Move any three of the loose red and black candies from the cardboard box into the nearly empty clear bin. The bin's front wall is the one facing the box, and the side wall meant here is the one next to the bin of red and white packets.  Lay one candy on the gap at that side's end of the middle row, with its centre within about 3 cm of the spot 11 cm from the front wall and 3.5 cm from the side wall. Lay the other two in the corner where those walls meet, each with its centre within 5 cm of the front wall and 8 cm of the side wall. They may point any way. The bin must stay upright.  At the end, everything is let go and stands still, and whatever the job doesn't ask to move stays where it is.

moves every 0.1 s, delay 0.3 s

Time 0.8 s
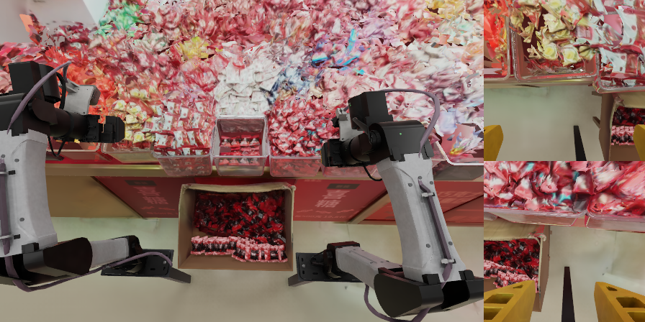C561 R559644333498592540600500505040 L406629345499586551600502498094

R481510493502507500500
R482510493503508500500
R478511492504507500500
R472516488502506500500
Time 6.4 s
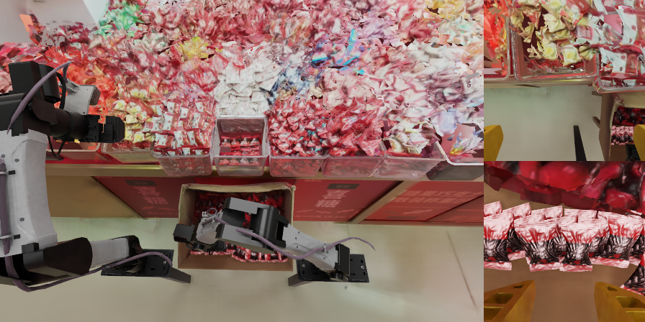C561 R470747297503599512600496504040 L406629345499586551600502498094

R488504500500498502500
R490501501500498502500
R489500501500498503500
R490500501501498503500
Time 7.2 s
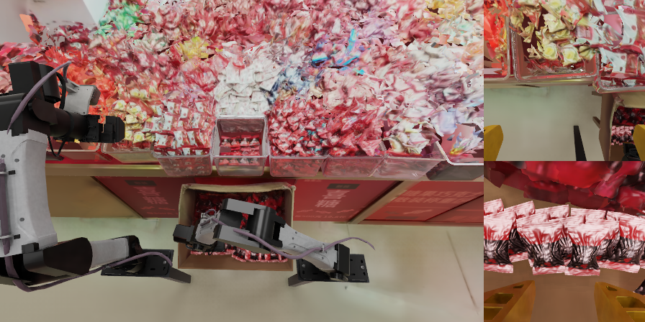C561 R469749297502599511600497505040 L406629345499586551600502498094

hold
hold
hold
hold
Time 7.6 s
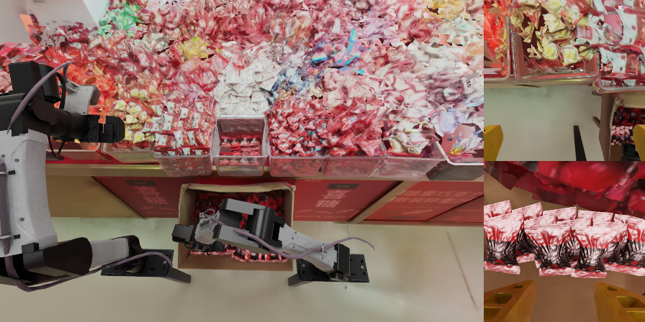C561 R467750297501599511600499506040 L406629345499586551600502498094

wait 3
R495513500500498500500
R492523500499496499500
R493529498499495499500
R498522498499495498500
R498516498499497499500
R497512499
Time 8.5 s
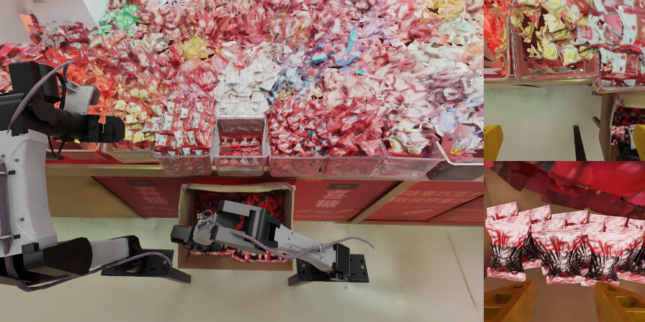C561 R465754297500599512600499508040 L406629345499586551600502498094

R498512499
R501512498
R502508498
R501507498
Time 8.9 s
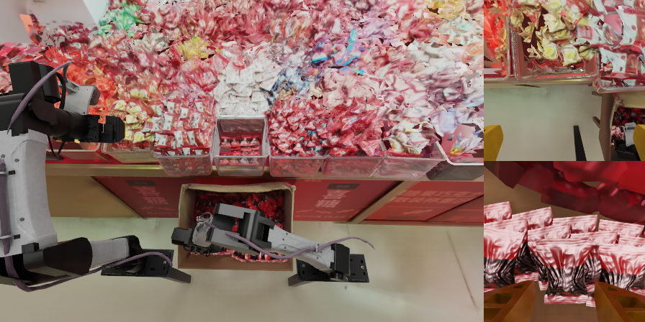C561 R464760297500599511599499511040 L406629345499586551600502498094

R500507499
R500508499
R502508498
R501508498
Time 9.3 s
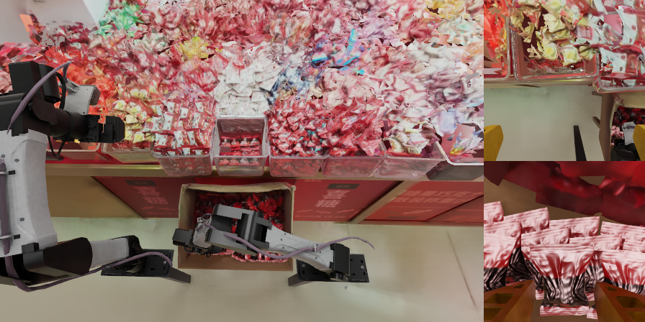C561 R464763297500599511599498511040 L406629345499586551600502498094

R502506498
R503505498
R504503498
R504503498
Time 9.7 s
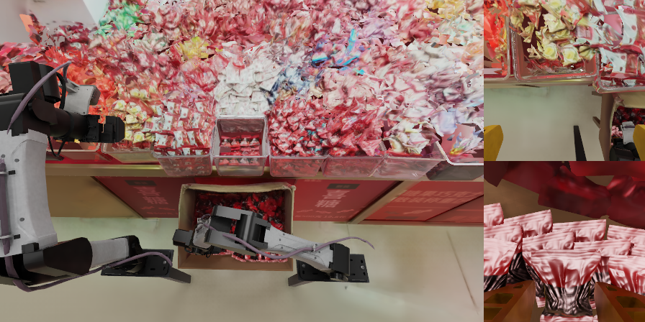C561 R463765297500599512599499511040 L406629345499586551600502498094

R504503498
R504503498
R504503499
R503502499
R503502498
R503502499
R503502499
R503502499
R503502499
R503502499
R503502499
R503502499
R502501499
R503501499
R502501500
R502501500
R502501500
R502501500
R502501500
R502501500
R502501500
R502501500500500500476
R502501500500500500476
R503501500500500499485
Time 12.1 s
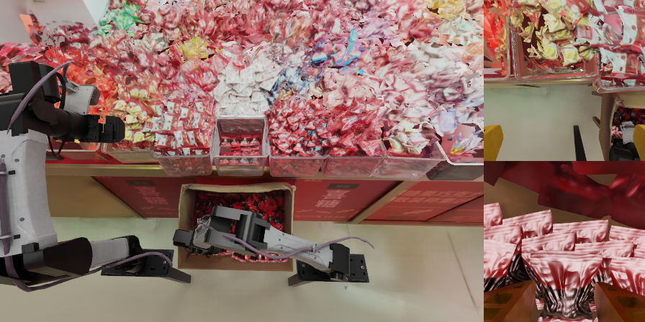C561 R463766297500599511599499512040 L406629345499586551600502498094

R504501500500500499488
R503501500500500499488
R503500500500500499488
R499497501
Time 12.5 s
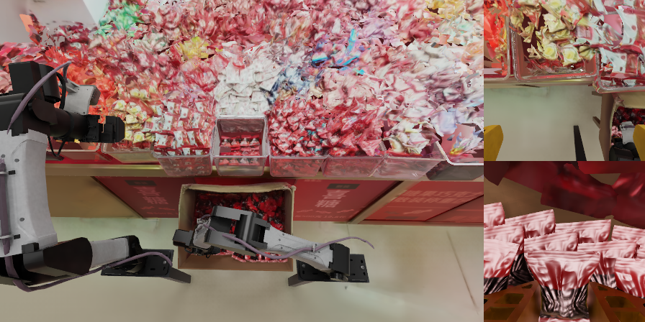C561 R463766297499599511599500512030 L406629345499586551600502498094

R495494501
R492487502
R490481502
R488470503
R485458504501500504490
R488437508502500505490
R486416512502500508490
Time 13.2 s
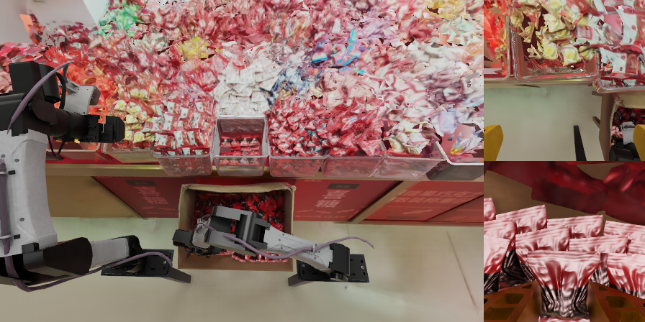C561 R465765296503600509599496512030 L406629345499586551600502498094

R475424513503500511490
R472420517506505515490
R483420516507510514490
R491416516509517514490
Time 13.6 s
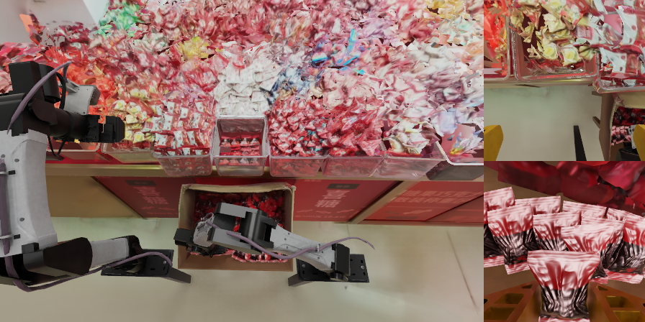C561 R470755295509599508599490513030 L406629345499586551600502498094

R482431517509515515490
R482432518511518516490
R491431519512522515490
R495421521512526516490
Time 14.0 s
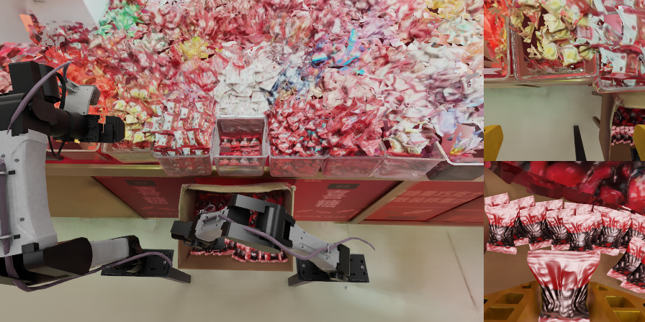C561 R470737297502599510600497506030 L406629345499586551600502498094

R487431520511520516490
R488429524511521517490
R497427529510523516490
R502415537509526518490
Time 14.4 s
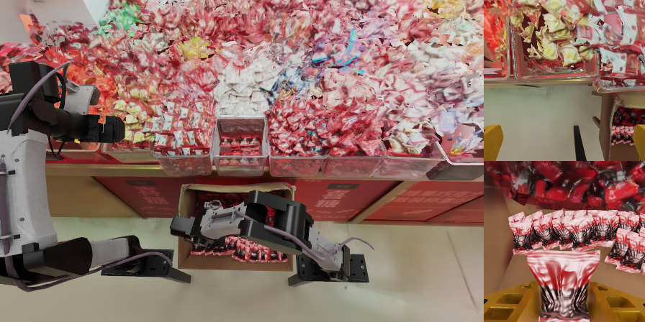C561 R471723299497599517599505489029 L406629345499586551600502498094

R496428532508521517490
R497427534508521517490
R500426536507521517490
R495432532507517517490
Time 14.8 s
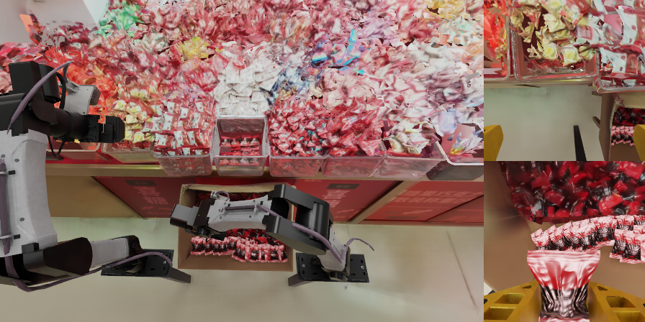C561 R473707305493597523595514471029 L406629345499586551600502498094

R491419538509519521490
R490434527508514517490
R495430537508517517490
R499424547507521519490
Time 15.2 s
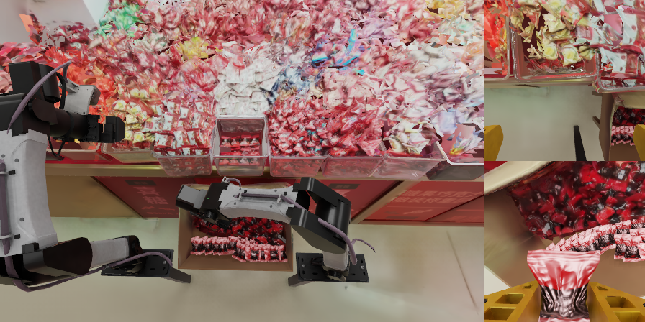C561 R477696312492596525587519455029 L406629345499586551600502498094

R498431541507517517490
R496435540507516518490
R497442538506514516490
R499443542505515516490
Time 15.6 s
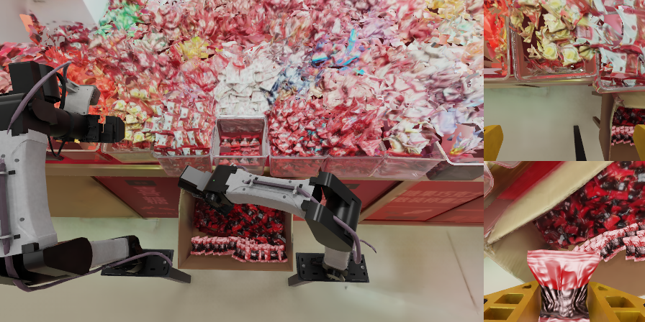C561 R479685322490595528578525442030 L406629345499586551600502498094

R499448536505513515490
R499455536505512514490
R499459539504511513490
R500460546503513512490
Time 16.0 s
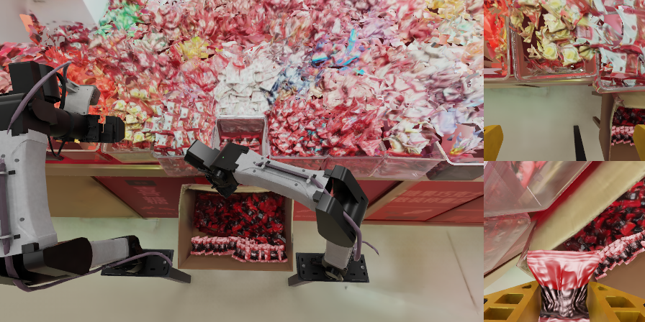C561 R481677332487594531567531433030 L406629345499586551600502498094

R500465538503511510490
R499470537503510510490
R499470540502510511490
R500469546502511511490
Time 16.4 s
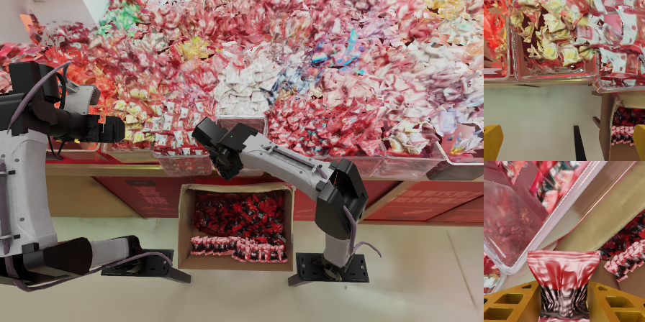C561 R483672344485593532557535426030 L406629345499586551600502498094

R501470538503510510490
R499470532504508509490
R498469528504507509490
R498469528504507509490
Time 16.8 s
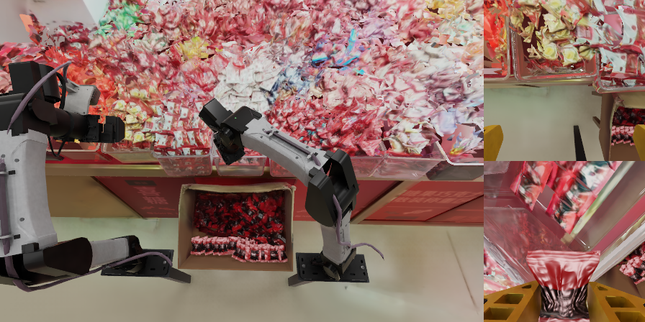C561 R485671356484594531548535420030 L406629345499586551600502498094

R500470526504507508490
R499471522505506507490
R498471519505506507490
R499471517505505507490
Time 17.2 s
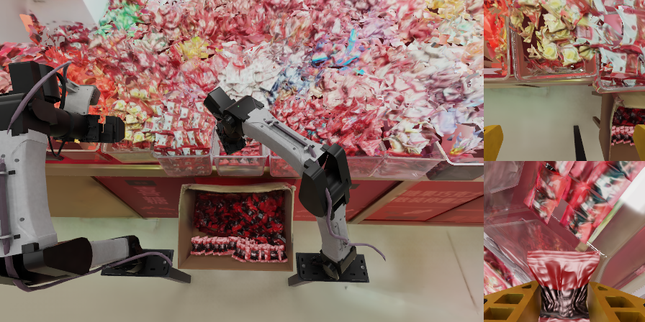C561 R486671363483594530542535416030 L406629345499586551600502498094

R500471517505505507490
R500470516505505507490
R500471516505505506490
R499471514506505506490
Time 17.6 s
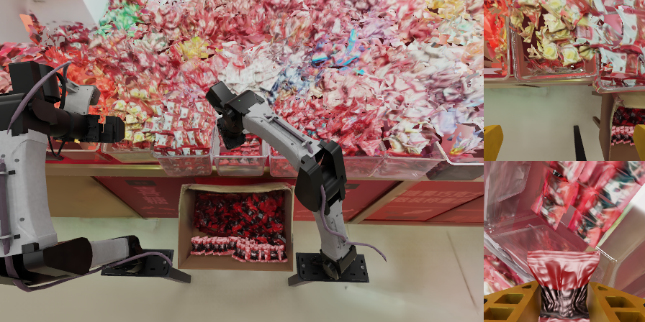C561 R486670367482594530539534415030 L406629345499586551600502498094

R499472511506504506490
R499471509506504506490
R499471509506503506490
R499471509506503505490
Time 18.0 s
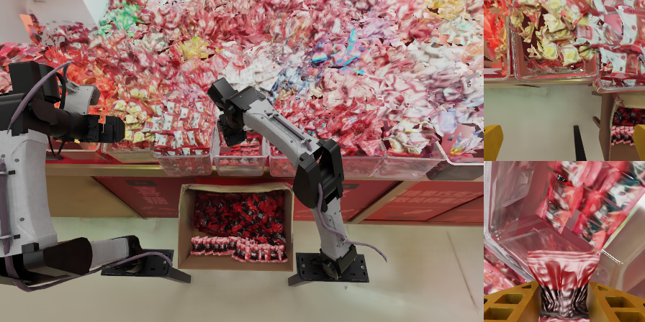C561 R487670369482594529537534414030 L406629345499586551600502498094

R499471509506503505490
R500476507506503504490
R502484503504502502490
R502487502503502502490
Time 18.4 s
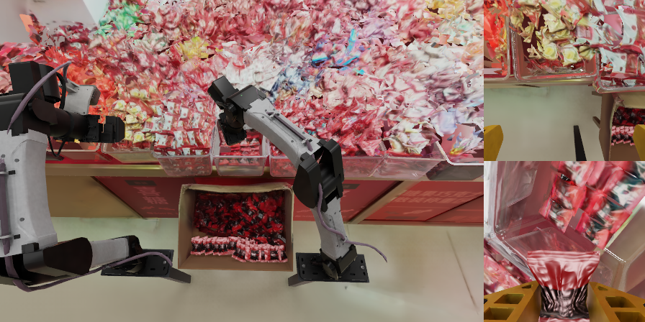C561 R486668370480593531536536414030 L406629345499586551600502498094

R502487502503501501490
R502488502503501501490
R501488501503500501490
R501492500
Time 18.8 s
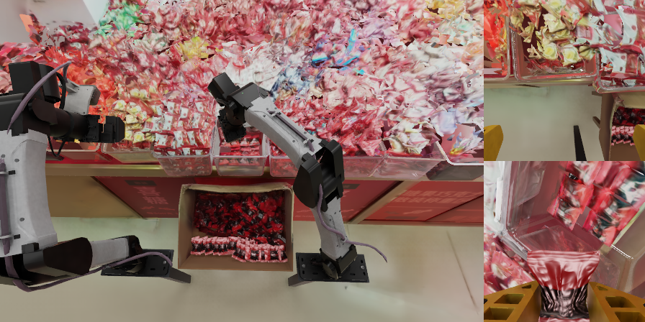C561 R486666371479592532534538414030 L406629345499586551600502498094

R501495500
hold
hold
hold
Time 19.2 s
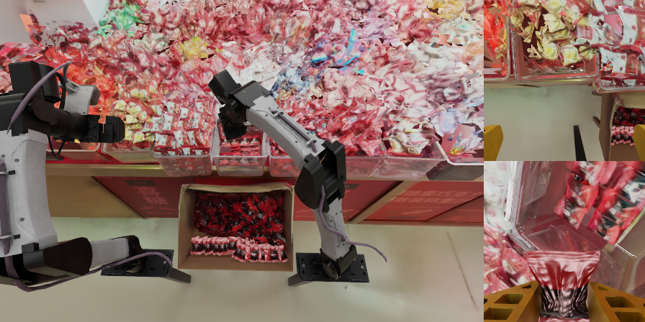C561 R486663372479591535533540415030 L406629345499586551600502498094

R497516501496501502490
R494530503493503504490
R492539503491503505490
R493555498486503504490
R491566497484503504490
R491569496483503503490
